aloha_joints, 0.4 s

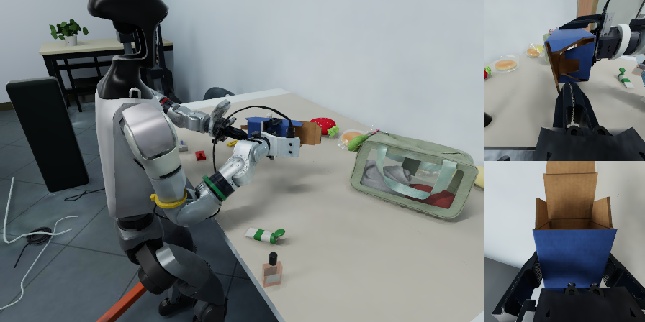R joints -20 -1 -4 -20 103 29 -36, 359 -30 149, 85 52 -9, -3 -12 -99, 67. L joints -27 67 -50 -22 -57 -12 -1, 294 48 118, 60 -79 -11, -80 -61 1, 0. Camera -60 -638 483, 38 77 -50, 90 -45 0
[-0.469, 1.167, -0.872, -0.387, -0.994, -0.213, -0.019, 0.00, -0.356, -0.014, -0.070, -0.352, 1.792, 0.511, -0.625, 0.81]

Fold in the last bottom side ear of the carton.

[-0.357, 1.432, -0.774, -0.546, -1.123, -0.340, -0.049, 0.00, -0.358, -0.022, -0.075, -0.345, 1.800, 0.517, -0.628, 0.36]
